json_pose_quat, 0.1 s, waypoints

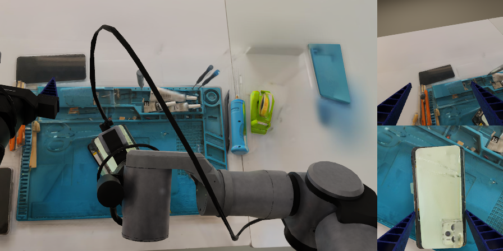R 295 39 49, 30 17 -94, 49 -87 -1, 83. L 442 223 220, 81 -12 -57, -16 -99 -3, 103. Camera 166 -2 861, 28 -10 -96, -2 -100 10
{"right": {"position": [0.295, 0.039, 0.049], "rotation": [0.048, -0.952, -0.251, -0.168], "gripper": 0.083}, "left": {"position": [0.442, 0.223, 0.220], "rotation": [0.023, 0.882, -0.081, 0.463], "gripper": 0.103}}

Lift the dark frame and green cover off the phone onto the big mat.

{"right": {"position": [0.296, 0.020, 0.049], "rotation": [0.040, -0.960, -0.218, -0.169], "gripper": 0.072}}
